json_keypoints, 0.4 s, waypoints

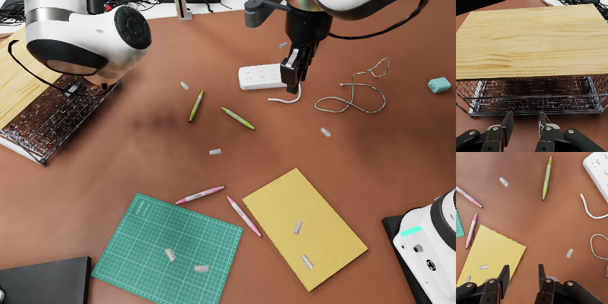R 278 -238 289, -3 -2 -100, 78 -62 -1, 40. L 441 263 192, 40 62 -68, 83 -56 -3, 35. Camera -133 -55 716, 53 -5 -85, -13 -99 -3
{"right": {"points": [281.7, -235.3, 408.7, 254.3, -219.1, 289.1, 301.3, -256.7, 288.4]}, "left": {"points": [393.6, 188.8, 273.8, 464.2, 247.2, 191.5, 418.5, 278.4, 193.0]}}

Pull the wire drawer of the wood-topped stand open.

{"right": {"points": [216.3, -177.2, 363.7, 184.8, -168.4, 244.4, 242.3, -186.4, 243.1]}, "left": {"points": [424.3, 221.2, 236.0, 496.7, 280.2, 155.6, 449.8, 311.1, 155.6]}}
